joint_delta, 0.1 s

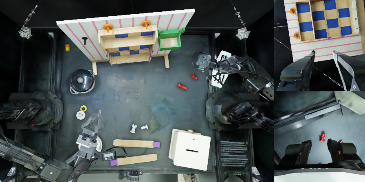R joints -58 -28 49 2 63 -40, 177 -354 124, 7 7 -100, -94 32 -5, 36. L joints -37 2 25 76 100 -28, 0 128 280, 92 -37 -13, -11 7 -99, 30. Camera 15 -2 855, 11 -1 -99, 0 -100 1

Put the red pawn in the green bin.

R478512544516451520501 L500500500500500500499
